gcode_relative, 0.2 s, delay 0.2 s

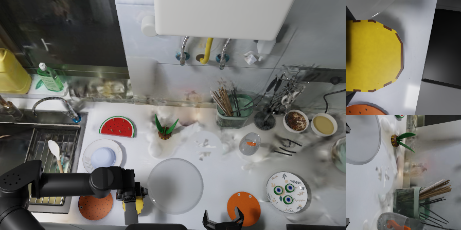R 246 -221 123, 94 15 -30, 16 -99 -1, 107. L 281 121 46, 0 1 -100, -19 98 1, 82. Camera 52 -26 1252, 45 0 -89, 5 -100 2

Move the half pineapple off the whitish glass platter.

T2 G91 G1 X-3.9 Y7.2 Z-2.9 A0.0 B0.2 C-2.1 S40.7
